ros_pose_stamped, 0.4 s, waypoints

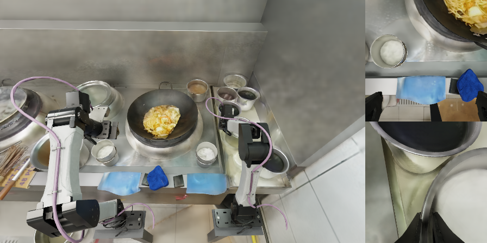R 503 -306 127, 59 -31 -74, -27 -95 17, 9. L 276 299 366, 46 -2 -89, -3 -100 1, 90. Camera -128 -9 917, 64 -2 -77, -2 -100 1
right_pose: {position: {x: 0.5026, y: -0.3062, z: 0.1270}, orientation: {x: 0.929, y: -0.099, z: 0.333, w: 0.129}}
right_gripper: {position: 0.0086}
left_pose: {position: {x: 0.2759, y: 0.2992, z: 0.3664}, orientation: {x: 0.971, y: -0.015, z: 0.237, w: 0.007}}
left_gripper: {position: 0.0896}

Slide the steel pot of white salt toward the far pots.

right_pose: {position: {x: 0.5052, y: -0.2605, z: 0.1272}, orientation: {x: 0.934, y: -0.083, z: 0.336, w: 0.089}}
right_gripper: {position: 0.0000}
left_pose: {position: {x: 0.2759, y: 0.2991, z: 0.3665}, orientation: {x: 0.971, y: -0.015, z: 0.237, w: 0.007}}
